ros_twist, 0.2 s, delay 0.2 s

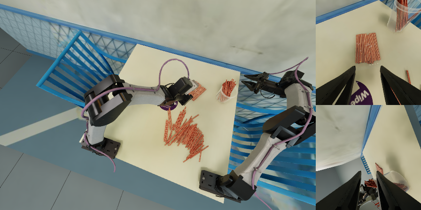R 573 -356 109, 42 83 -36, -40 -19 -90, 32. L 398 -54 76, 58 -43 -70, -60 -80 0, 52. Camera 40 12 699, 36 11 -93, 29 -96 0

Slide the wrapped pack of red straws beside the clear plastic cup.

right_twist: {linear: {x: 0.000, y: 0.000, z: 0.000}, angular: {x: 0.00, y: 0.00, z: 0.00}}
right_gripper: {position: 0.032}
left_twist: {linear: {x: -0.012, y: 0.014, z: -0.038}, angular: {x: 0.05, y: 0.04, z: 0.06}}
left_gripper: {position: 0.050}
